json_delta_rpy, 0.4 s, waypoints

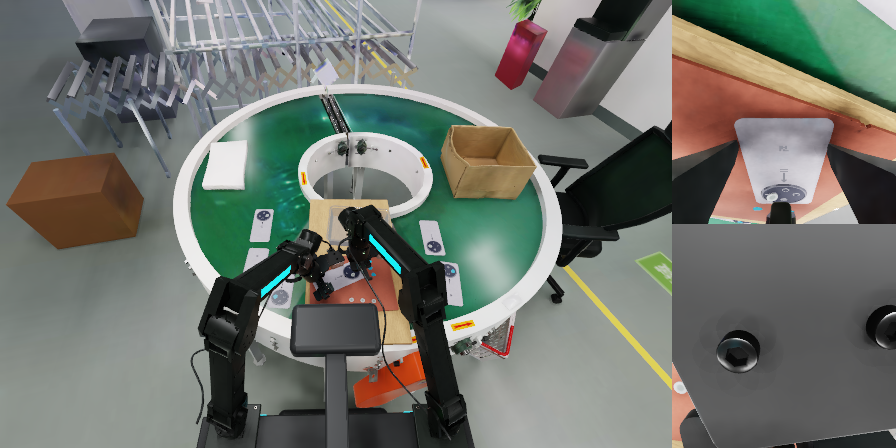R 406 -61 94, 0 1 -100, 96 27 0, 3. L 372 41 71, 17 -37 -91, 90 44 -1, 74. Camera -104 27 922, 64 -2 -76, -1 -100 2

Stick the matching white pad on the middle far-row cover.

{"right": {"position": {"x": 7.5, "y": -12.7, "z": 2.1}, "rotation": {"roll": -0.1, "pitch": -0.1, "yaw": 0.1}, "grip": 0.02}, "left": {"position": {"x": 3.3, "y": -1.4, "z": 1.1}, "rotation": {"roll": -0.4, "pitch": -1.2, "yaw": -0.3}, "grip": 0.70}}
